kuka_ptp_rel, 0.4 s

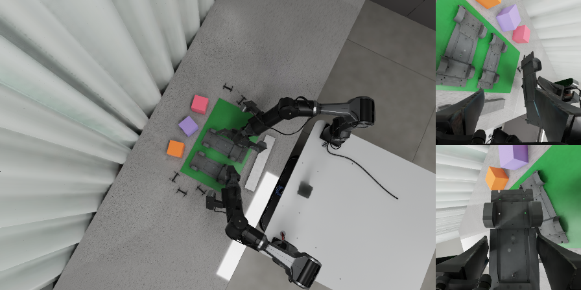R joints 25 89 -77 38 42 35, 371 -38 157, 46 61 -64, -32 -56 -76, 67. L joints -6 82 -74 -49 59 -20, 342 112 184, 42 -67 -61, 24 -57 79, 70. Camera 364 188 1327, 6 -14 -99, -89 -45 1

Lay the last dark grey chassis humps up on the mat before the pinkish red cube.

R: PTP_REL {A1 5.82, A2 6.34, A3 -2.57, A4 -36.31, A5 3.36, A6 4.79}
R: GRIP(56.3)
L: PTP_REL {A1 -1.48, A2 6.20, A3 -1.64, A4 21.97, A5 -5.19, A6 14.88}
L: GRIP(51.6)
